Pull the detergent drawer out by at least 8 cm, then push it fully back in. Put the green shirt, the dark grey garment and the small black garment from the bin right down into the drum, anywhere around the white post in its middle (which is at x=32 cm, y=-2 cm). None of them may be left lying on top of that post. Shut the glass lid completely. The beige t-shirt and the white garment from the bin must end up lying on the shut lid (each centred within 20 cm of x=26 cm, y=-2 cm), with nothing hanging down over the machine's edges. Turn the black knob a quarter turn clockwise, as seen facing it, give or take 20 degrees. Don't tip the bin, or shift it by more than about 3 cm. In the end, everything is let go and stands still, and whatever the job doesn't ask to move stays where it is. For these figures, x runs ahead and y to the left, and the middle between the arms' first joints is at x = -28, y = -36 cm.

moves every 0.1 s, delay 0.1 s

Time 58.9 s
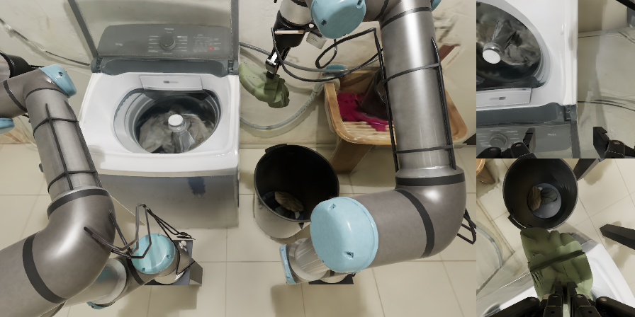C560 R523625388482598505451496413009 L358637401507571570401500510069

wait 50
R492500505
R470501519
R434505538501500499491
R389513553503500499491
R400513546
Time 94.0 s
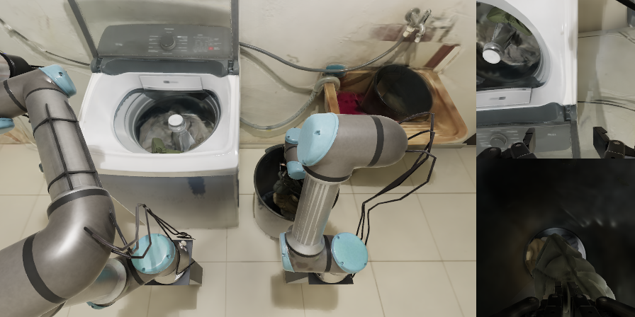C560 R565776380511599491430502429009 L358637401507571570401500510069

R489406505502500503491
R490427504
R487425504502500503491
R485423504502500503491
R481415505502500504491
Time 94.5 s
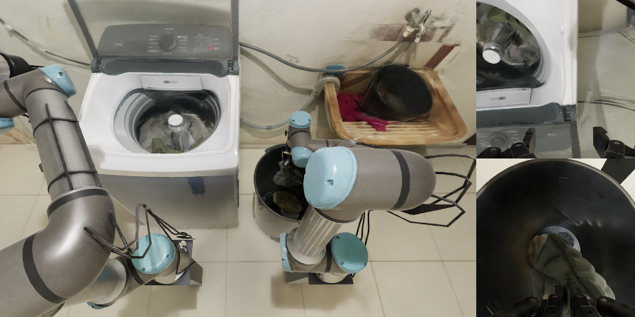C560 R562751381508599493430501429009 L358637401507571570401500510069

R484432504502500504491
R481428504502500505491
R478425504502500505491
R474417505503500506491
R478433504502500505491
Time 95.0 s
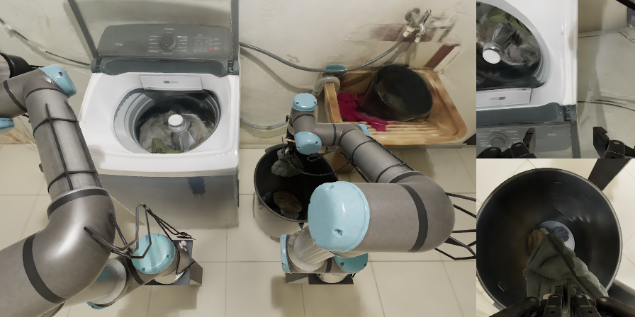C560 R556729383503600495430499429009 L358637401507571570401500510069

R475429504503500505491
R472426505503500505491
R467419505503500506491
R473435504503500505491
R471431504503500505491
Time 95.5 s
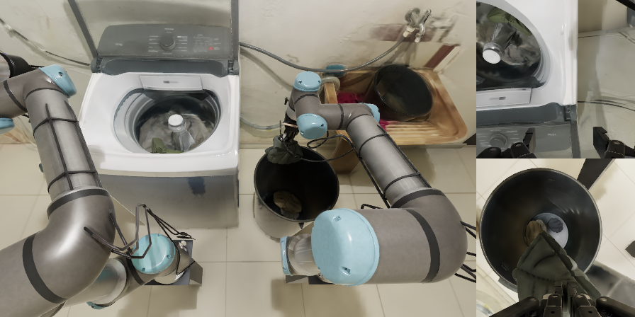C560 R548707384498600498430497429009 L358637401507571570401500510069

R470428505503500505491
R466420506503500506491
R463413506503500506491
R471431504502500505491
R470429504503500505491
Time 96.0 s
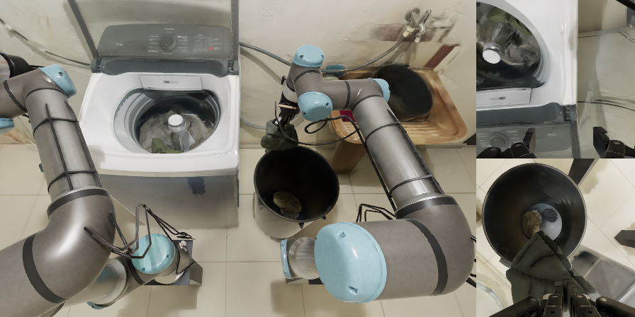C560 R539684386492600500430495429009 L358637401507571570401500510069

R469427504503500505491
R466419505503500506491
R463413506503500506491
R471432505502500505491
R470430505502500505491
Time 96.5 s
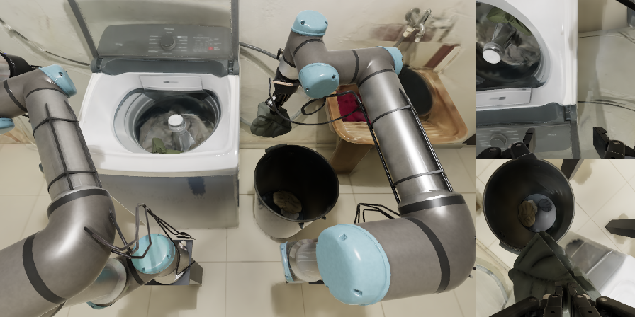C560 R529661387487599504430493429009 L358637401507571570401500510069

R479451503502500504491
R485466502501500503491
R491481501
R495490501
R498496501
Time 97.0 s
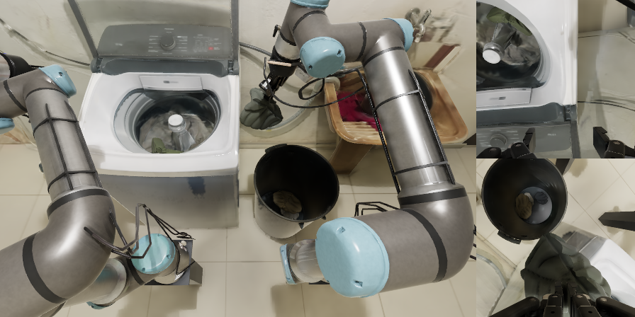C560 R523647387483598505431492428009 L358637401507571570401500510069

R499498501
hold
hold
hold
hold
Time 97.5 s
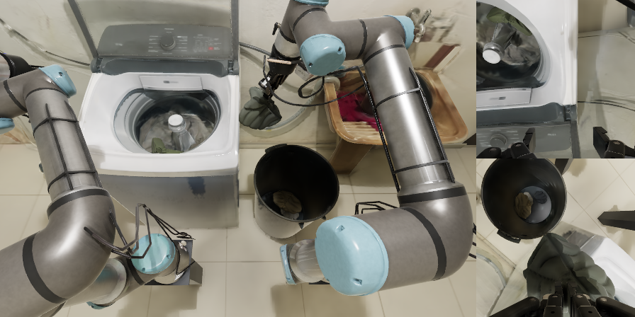C560 R523646388482598505431491428009 L358637401507571570401500510069

hold
hold
hold
hold
hold
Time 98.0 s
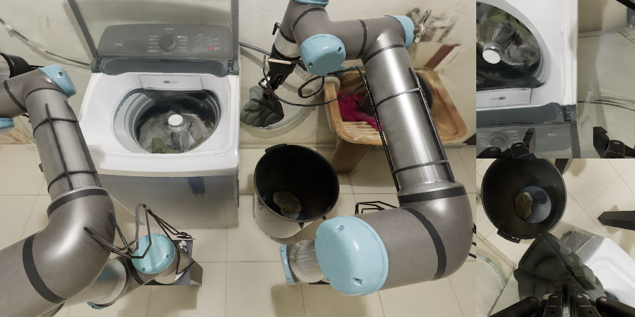C560 R523646388482598505431491428009 L358637401507571570401500510069

hold
hold
hold
hold
hold
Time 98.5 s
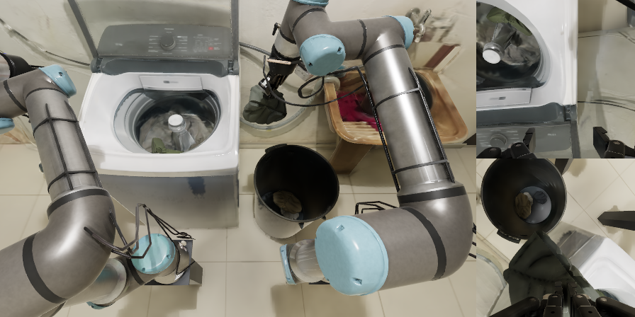C560 R523646388482598505431491428009 L358637401507571570401500510069

hold
hold
hold
hold
hold
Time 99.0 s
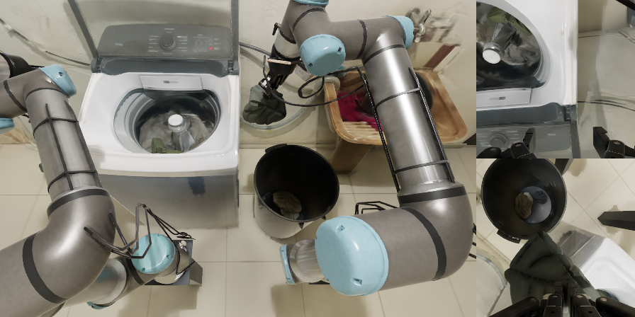C560 R523646388482598505431491428009 L358637401507571570401500510069

hold
hold
hold
hold
hold
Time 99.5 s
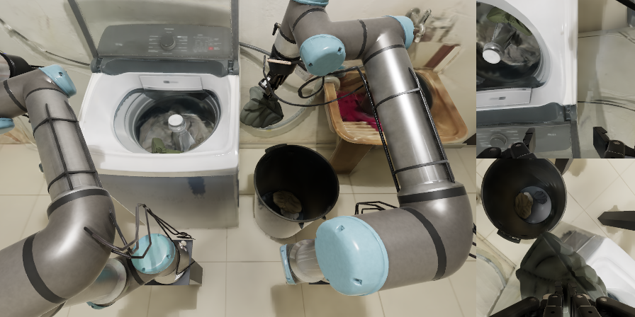C560 R523646388482598505431491428009 L358637401507571570401500510069

hold
hold
hold
hold
hold
